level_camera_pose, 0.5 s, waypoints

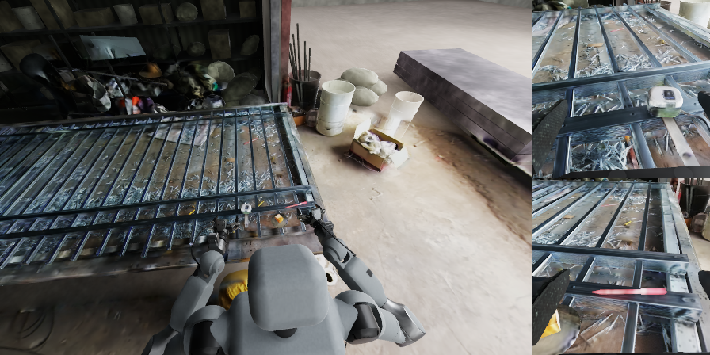R 183 921 682, -24 26 94, 97 -2 25, 100. L -232 938 644, 5 28 96, 100 -2 -5, 100. Camera 1153, -2 71 70, 100 3 0
R546730421476526594597498525100 L442735411505528596600498495100

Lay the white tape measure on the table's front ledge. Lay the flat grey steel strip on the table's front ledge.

R530734426454539580585495552100 L447742412503533594600498498086
